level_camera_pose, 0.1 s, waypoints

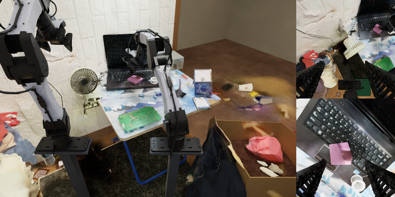R -65 540 1039, -22 95 23, 69 -2 73, 94. L -385 308 797, 0 88 47, 100 0 -1, 94. Camera 625, 0 59 81, 100 0 0
R484635510478595523569498573094 L404577449500588547600500499094

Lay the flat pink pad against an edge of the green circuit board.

R481640509476595521567501575094
